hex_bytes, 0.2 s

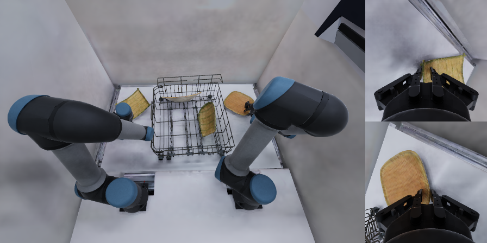R 461 897 634, -5 93 38, 54 34 -77, 22. L -379 898 579, -23 90 36, -48 -43 77, 23. Camera 934, 0 85 53, 100 1 0

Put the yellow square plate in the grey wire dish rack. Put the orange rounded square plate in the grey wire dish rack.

83179D6DB7F38017FDFFD8168626D37FD7FC800FFF
